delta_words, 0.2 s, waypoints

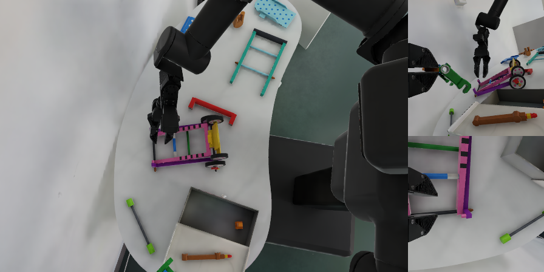R -152 885 206, -21 85 -48, -97 -25 -2, 28. L -46 710 -265, -25 26 93, -23 92 -31, 8. Camera 963, 0 97 24, 100 0 0

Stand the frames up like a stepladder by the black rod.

R left 6 down 6 away 5 tipaway 2 ccw 1 open 1 L right 0 tipaway 0 close 8
